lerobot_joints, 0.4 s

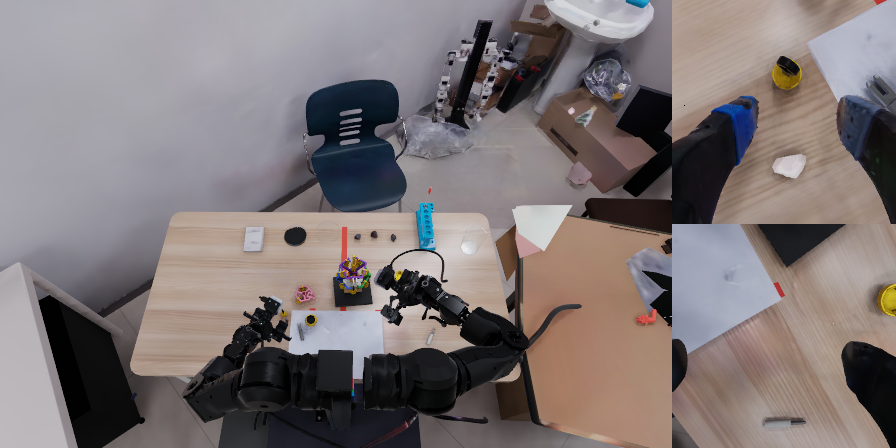R joints 46 59 -68 106 58 14 -53, 276 -126 169, 24 33 -91, 86 -51 4, 79. L joints 7 -48 30 79 -37 -10 13, 260 214 42, 56 -29 -78, -47 -88 -1, 44. Camera -139 9 1249, 53 2 -85, 1 -100 -2
{"right_j1.pos": 46.1, "right_j2.pos": 59.4, "right_j3.pos": -67.8, "right_j4.pos": 105.9, "right_j5.pos": 58.2, "right_j6.pos": 14.0, "right_j7.pos": -53.1, "right_grip.pos": 88, "left_j1.pos": 6.6, "left_j2.pos": -48.0, "left_j3.pos": 29.5, "left_j4.pos": 79.4, "left_j5.pos": -37.4, "left_j6.pos": -10.2, "left_j7.pos": 13.1, "left_grip.pos": 48}

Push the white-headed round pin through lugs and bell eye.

{"right_j1.pos": 46.1, "right_j2.pos": 59.4, "right_j3.pos": -67.8, "right_j4.pos": 105.9, "right_j5.pos": 58.2, "right_j6.pos": 14.0, "right_j7.pos": -53.1, "right_grip.pos": 88, "left_j1.pos": 14.7, "left_j2.pos": -47.6, "left_j3.pos": 27.0, "left_j4.pos": 80.2, "left_j5.pos": -37.2, "left_j6.pos": -5.5, "left_j7.pos": 0.7, "left_grip.pos": 49}
